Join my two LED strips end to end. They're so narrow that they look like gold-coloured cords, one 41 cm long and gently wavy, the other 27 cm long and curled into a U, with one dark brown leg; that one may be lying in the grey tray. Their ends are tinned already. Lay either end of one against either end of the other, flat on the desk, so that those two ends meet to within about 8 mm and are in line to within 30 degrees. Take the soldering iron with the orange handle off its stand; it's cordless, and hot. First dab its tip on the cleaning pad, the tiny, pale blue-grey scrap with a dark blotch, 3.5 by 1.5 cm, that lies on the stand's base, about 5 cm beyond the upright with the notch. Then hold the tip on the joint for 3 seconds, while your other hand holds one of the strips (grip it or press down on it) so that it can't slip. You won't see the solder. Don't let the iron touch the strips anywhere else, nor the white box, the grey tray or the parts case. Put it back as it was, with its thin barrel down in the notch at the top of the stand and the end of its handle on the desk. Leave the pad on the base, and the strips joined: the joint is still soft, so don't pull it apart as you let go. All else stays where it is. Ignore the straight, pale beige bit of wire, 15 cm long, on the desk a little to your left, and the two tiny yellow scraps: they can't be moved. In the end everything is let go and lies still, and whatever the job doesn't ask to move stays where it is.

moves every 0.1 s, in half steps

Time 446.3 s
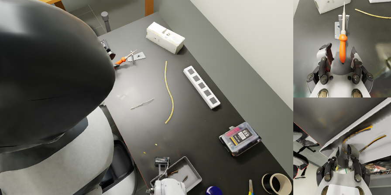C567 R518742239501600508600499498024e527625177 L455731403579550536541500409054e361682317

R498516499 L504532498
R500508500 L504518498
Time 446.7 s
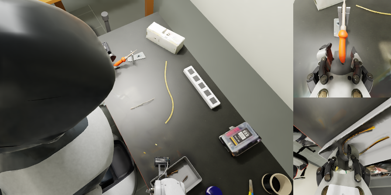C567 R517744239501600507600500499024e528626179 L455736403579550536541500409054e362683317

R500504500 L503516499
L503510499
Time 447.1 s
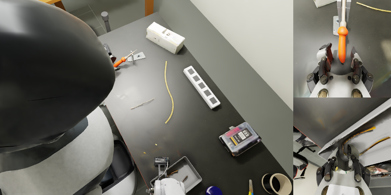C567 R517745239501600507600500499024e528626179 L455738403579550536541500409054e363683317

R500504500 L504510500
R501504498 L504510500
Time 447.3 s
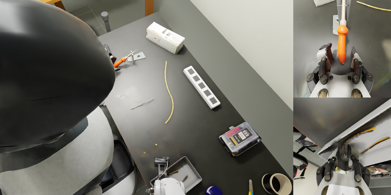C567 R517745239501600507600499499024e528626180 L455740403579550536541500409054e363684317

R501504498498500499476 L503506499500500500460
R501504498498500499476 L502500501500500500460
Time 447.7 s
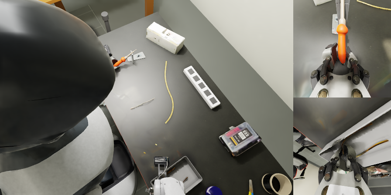C567 R517745239501600507600499499005e529627180 L455740403579550536541500409024e364684318

R502502497 L502498501500500500476
R502502497 L502498501500500500476
R502502497
R502502497
R502502497
R502502497
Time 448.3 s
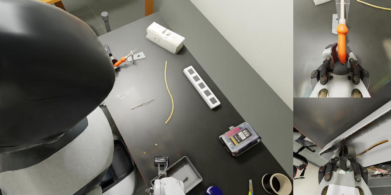C567 R517745239501600507600499499004e529627180 L455740403579550536541500409024e363684318

R502502497
R502502497
R502502497
R502502497
R502502497
R502502497
R502502497
R502502497
R502502497
R501472498 L500470500
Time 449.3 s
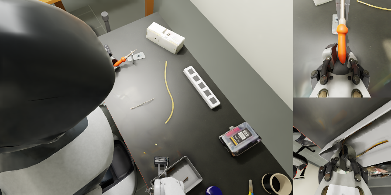C567 R517744239501600506600499499004e528626179 L456739403579550535541499409024e363683318

R501442498 L500440500
R502424508 L496438514501506510490
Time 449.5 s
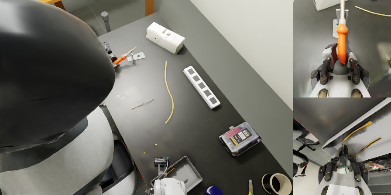C567 R517738238500600505600500500004e525624176 L456733403579551534540499409024e362682318

R505422510 L491458523500510523490
R505442510 L494472522500508519490
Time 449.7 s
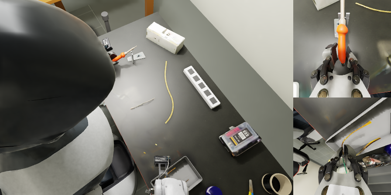C567 R517731239500600506600500500004e522623172 L455730405575558532537502407024e360681322

R496458533503498499496 L497478520501510517490
R485464554502494501496 L492488521498512522490
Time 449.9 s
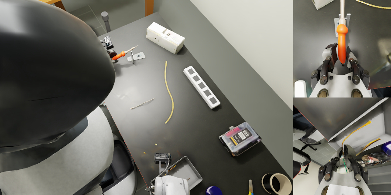C567 R517727242500600506600500499004e523621173 L454729406572563528534503406024e360681327

R484470553501490498496 L495484523500510519490
R481486554501490498496 L495486523500510519490
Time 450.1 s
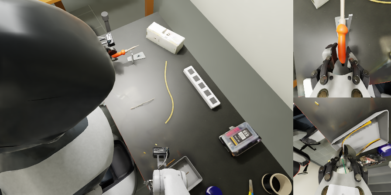C567 R515725248501600507600499502004e527619179 L454727408569568525530505405024e359680332

R476496562500490500496 L495490520497510520490
R475500571500490500496 L494486525499510521490
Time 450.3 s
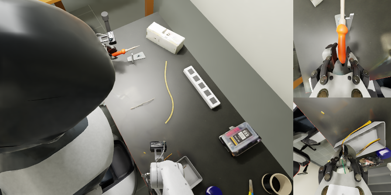C567 R513724255501600507600499504004e531617187 L453726410564573522526506404024e359678338

R483502546498492499496 L497492517500506512490
R482506545497492501496 L496492518500506512490
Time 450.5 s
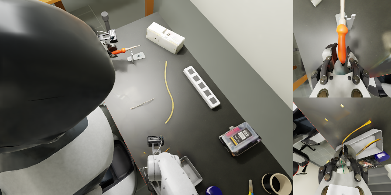C567 R512724258501600507600499506004e534617193 L453725411563575521524507403024e359677341

R477508556499492502496 L491494518497508520490
R470510571500490500496 L494488522498512522490
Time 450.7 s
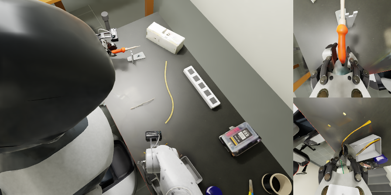C567 R510725264500600507600499508004e536618200 L452725413558579518521507402024e360676346

R479508546500494500496 L498492515500508512490
R475510544500492500496 L497494517500506512490
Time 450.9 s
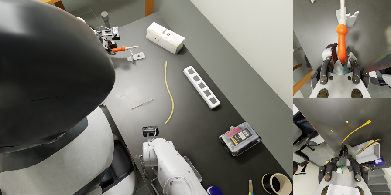C567 R507726270500600507599499510004e538619209 L452724415554583516516508402024e360674352

R472516553500494500496 L492494516497508520490
R465518565500492500496 L494488525498510522490
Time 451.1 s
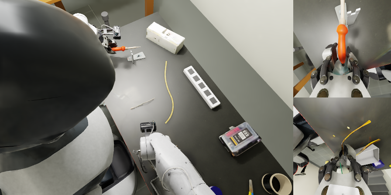C567 R505727274500600507599499512004e539620214 L451723416549586514514508401024e361672355

R476514542 L497492517499506513490
R475516541499494502496 L495494516500506512490
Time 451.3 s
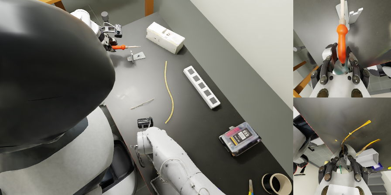C567 R502729280500600507599499514004e539623222 L451722418544589512510508401024e363669361

R468522551500496500496 L492496516498510518490
R461526563500494500496e487510593 L493490524498510522490
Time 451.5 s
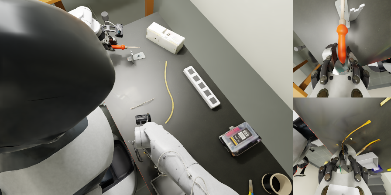C567 R499731285500600507599499515004e539625229 L450721419538592509506508400024e364666365

R471518539499494502496e487492570 L496492518499506513490e505452545
R480522537500494500496 L495492520499508516490e508438552
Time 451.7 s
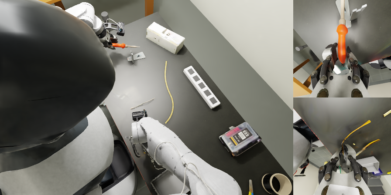C567 R497733290499600507599500517004e538625236 L451720421535594508503507400024e365661370

R479532546501494498496 L486494522497512524490
R475530541 L490490524498510522490
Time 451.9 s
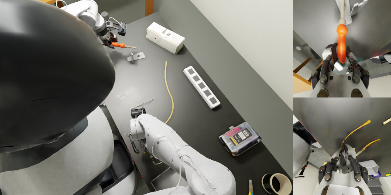C567 R495736294500600507598499518004e536627241 L449719423527596505498506400024e367655376

R483534524e481504554 L493492526498510522490e531422557
R493542515e481500547 L491498525498512527490e543402564
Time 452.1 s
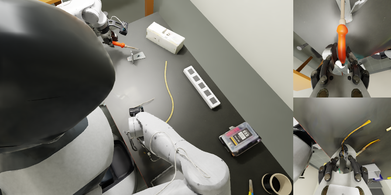C567 R493740296499600508598500518004e535628245 L449719424520598503494504400024e371648381

R504542505 L492522528500510523490
R503540502 L501546522501506517490
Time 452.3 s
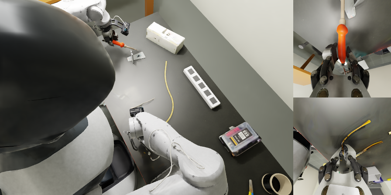C567 R494743297500600508598499519004e534628248 L448720427513599502491504401024e374642385

R500524500497500501516 L509554508500504507490
R499508497497500501516e487480525 L517548499e519532500
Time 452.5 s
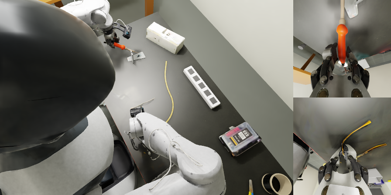C567 R494746297499600507598499518011e533629250 L450727427510599502489504401024e378648386

R499472497500504500513e490452513 L507528500e508506502
R503446495501506498500 L500510500
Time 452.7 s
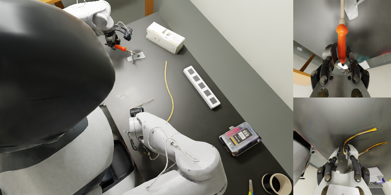C567 R493743297499600507599500516018e532625251 L450729427510599502488503401024e378649386

R519456500508518498500 L498500503
R532478501514530497500
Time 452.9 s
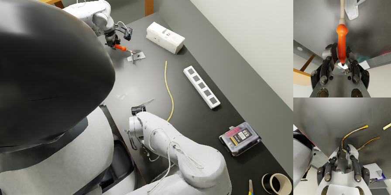C567 R494739297500600509599498512019e533623248 L450729427510599502488503401024e378649386

R535492496513534498500e516498463
R531496496512534500500e514500466
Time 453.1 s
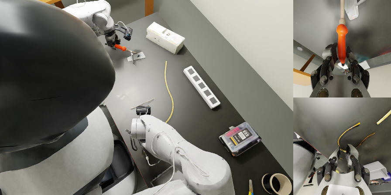C567 R499738297503599515600497496019e535623243 L450729427510599502489503401024e378649386

R536498494511534497505
R535498493510536499505 Le501486506
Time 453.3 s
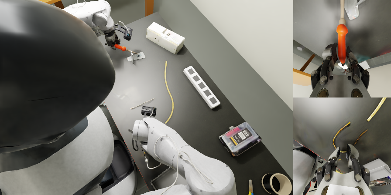C567 R503738297507598519599496484021e537624240 L450730427511599502489503401024e378648386

R530500493512534500500 Le501484506
R528500496510530499500e507504474
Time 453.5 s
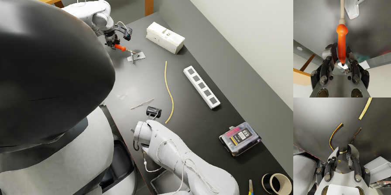C567 R506738297509597522596497472023e538626236 L450729428510599502489504401024e378647386

R516500493506522501500e501488494
R517498496506516499500
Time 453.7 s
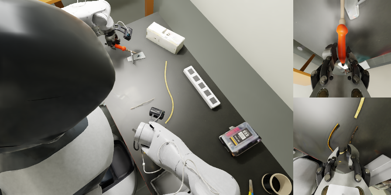C567 R507738297511597523594498465023e538625235 L450729428510599502489504401024e378647386

R517498496506514499500
R515500495504514500500
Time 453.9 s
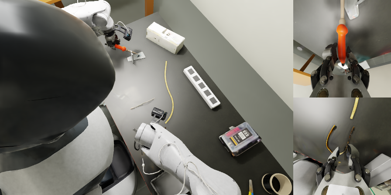C567 R509738296513596525592498461023e538626234 L450730427510599502489503401024e379647386

R511500497504514500500e498486503
R508500498503512499500e495476516
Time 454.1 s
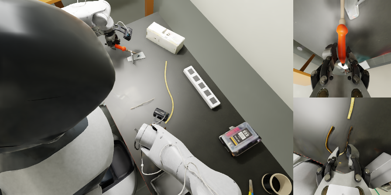C567 R510738296514596525590499456023e538625233 L450729427510599502489503401024e379647386

R513498498502508497500
R512498500503510499500
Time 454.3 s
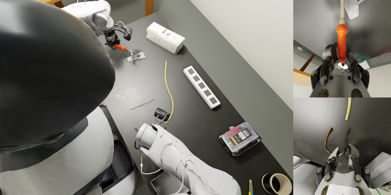C567 R511738296515595526588498453023e538624234 L450729427510599502489503401024e379647386

R509498496503510499500e497486505
R504500498e495482511
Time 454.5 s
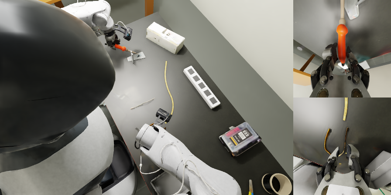C567 R512738296516595526587499450023e538623234 L450729427510599502489503401024e379646386

Le502490504
Le502490504
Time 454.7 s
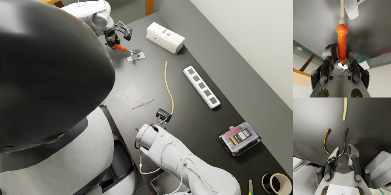C567 R512738296516595526587499450023e538622235 L450729427511599502489503401024e379646387

hold
hold
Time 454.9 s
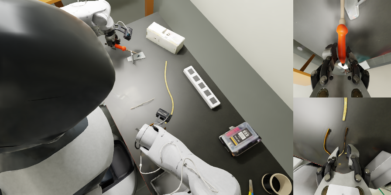C567 R512738296517595526587499450023e538622235 L450729428510599502489504401024e379645387

hold
hold
R499508494501510503500
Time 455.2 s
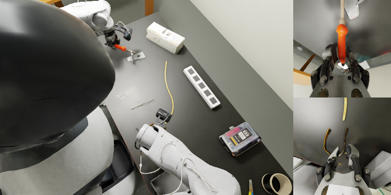C567 R512738296517595526586499449023e538623235 L450730427510599502489503401024e379645387

R497518489501520503500
R494524487501520503500 L500502500
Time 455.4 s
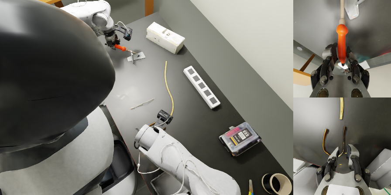C567 R512739295518595525582499443023e538626234 L450730427510599502489503401024e379645387

R494524491501514503500e496510518 L498504499
R497520493500512500500e493492531 L497506498
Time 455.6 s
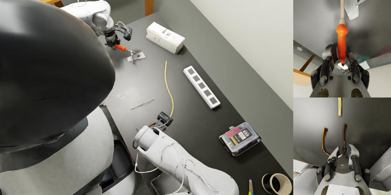C567 R511742294518595525579501439023e538627235 L450730427511599502489503401024e379645387

R505510496 L497506498
R501508498 L497506498
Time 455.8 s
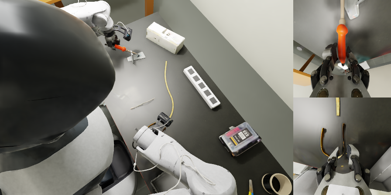C567 R512743294520595524578500438023e537626238 L450730427511599502489504401024e378645387

R501510498e491486525 L496508495
R500512500e488480535 L496508495
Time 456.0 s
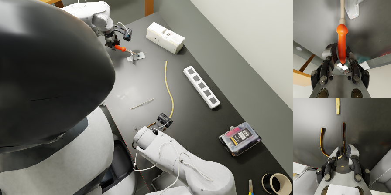C567 R511744293519595524578501438023e537625240 L449731427511599502489503401024e378645387

R504508500 L497508498
R504506500 L498508499
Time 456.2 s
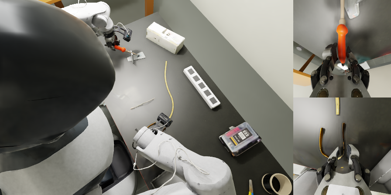C567 R512744293520595524578500438023e536624242 L449731427510599503489504401024e378645387

R502506501e489484526 L499508497
R500508500e484480533 L499508497
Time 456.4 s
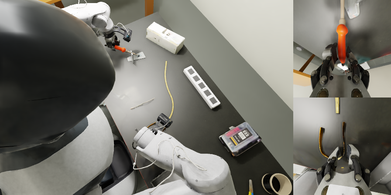C567 R511745293519595524578500438023e535623244 L449732427511599503489504401024e378646387

R504502500499500497476 L499506497
R504500500500500500476 L499506497
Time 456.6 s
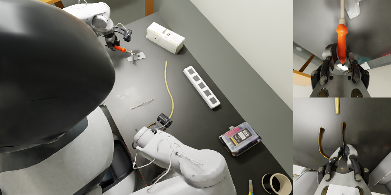C567 R511745293519595524578500438008e534622246 L449732427511599503489504401024e378646387

R503500502500500500487 L499504497
L497504498
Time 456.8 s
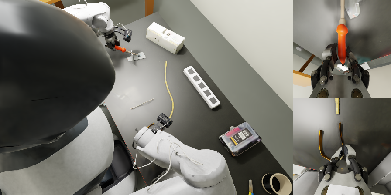C567 R512745293519595524578500438003e534622246 L449732427511599503489504401024e378646387

L497502498
L497502498
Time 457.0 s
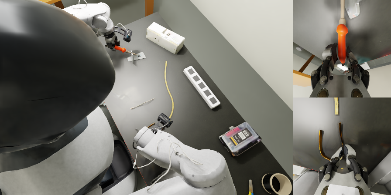C567 R512745293520595524578500438003e534622246 L449732427511599502489504401024e378646387

hold
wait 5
R498498503 L498490499
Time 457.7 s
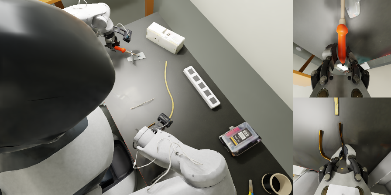C567 R512745294520595524578500438003e534622246 L449732427510599502489503401024e378645387

R499496506499500502497 L496478500
R501496510498500503497 L474464508500502500490
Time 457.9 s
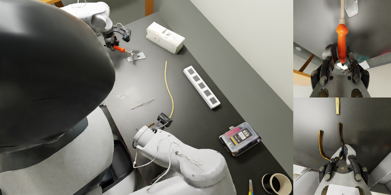C567 R511745294518596523578500438003e534621247 L448730426510599501488503401024e377642387

R505496515e485480524 L451456514500504500490
R505498515500500500497e484480526 L451466514
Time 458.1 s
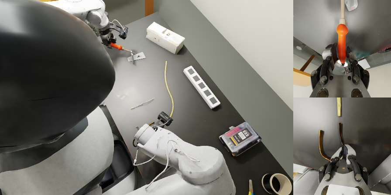C567 R511745295517596523578501437003e533620248 L443726428511599501487503401024e376632388

R510498511498498499497 L448470512500514504490
R509500508 L441470508496524502490
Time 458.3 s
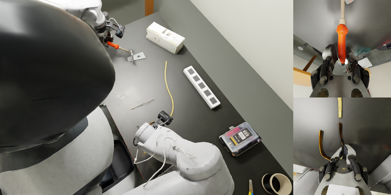C567 R512745296517596522578501438003e532619250 L439723428512599499480501402024e376622388

R509498508498500499497 L447474514500518504490
R507500504 L487486490499522506490
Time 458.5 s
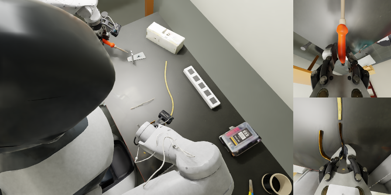C567 R512745297517596521578500438003e531619250 L434721428509600498473500404024e378615388

R507500507 L535492458495530504490
R507498504 L540494466496520500490
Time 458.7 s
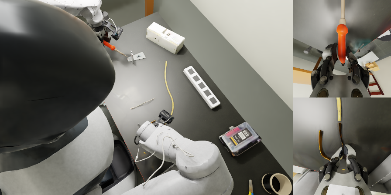C567 R513745297517596521578500437003e531619251 L437720424507600495464498407024e377618388

R503498502e491490511 L544498471497516498490
R503498502e490488513 L550500465498518499490e481626493
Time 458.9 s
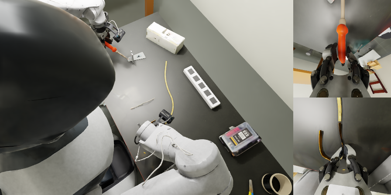C567 R513745297517596521578500437003e531618252 L440720421504600494458496409024e376626388

R504498500 L570502451496518495490e495632492
R504498500 L575500450494518494490
